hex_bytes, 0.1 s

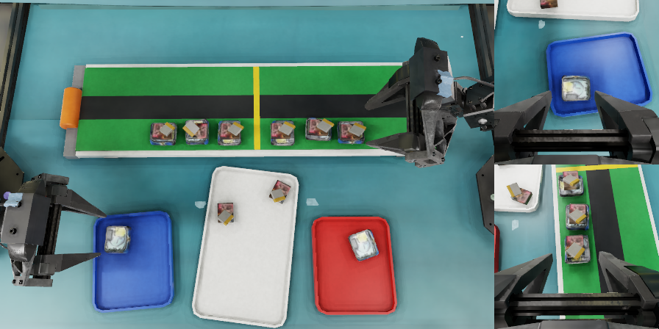R 194 602 243, -69 72 6, 8 -1 100, 54. L -231 631 76, 71 70 -2, -4 1 -100, 52. Camera 685, 0 96 28, 100 0 0

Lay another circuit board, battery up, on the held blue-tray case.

84178A8647747C88992877F07FE8158047E3804350
